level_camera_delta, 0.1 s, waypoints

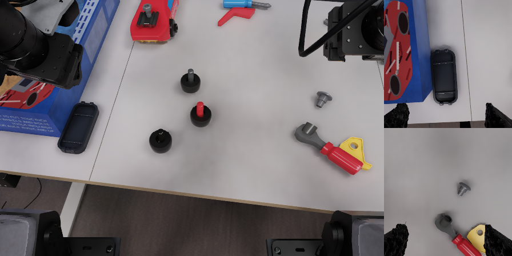R 235 334 350, 2 86 51, 100 0 -4, 66. L -219 374 340, 1 93 37, 97 8 -23, 65. Camera 555, -1 85 53, 100 1 0

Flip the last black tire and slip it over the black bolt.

R499500501500501501501 L480466513515474490501
